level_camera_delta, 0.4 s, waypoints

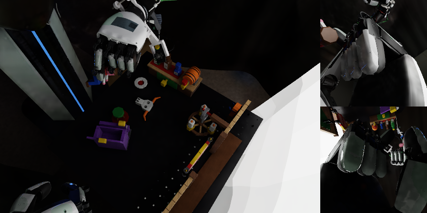R -202 452 65, -17 31 94, -95 -32 -6, 17, tips 38 93 69, 39 51 73, 24 75 5, 40 72 -8, 55 71 -20. L -135 427 325, -69 66 -30, -12 -51 -85, 27, tips 18 -98 81, 18 -45 82, 14 -73 18, 31 -74 7, 48 -74 -3. Camera 665, 0 88 48, 100 0 0

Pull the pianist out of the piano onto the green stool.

R500500500500500500506t500499500i500500500 L500508500486512471473i500500500m500500500
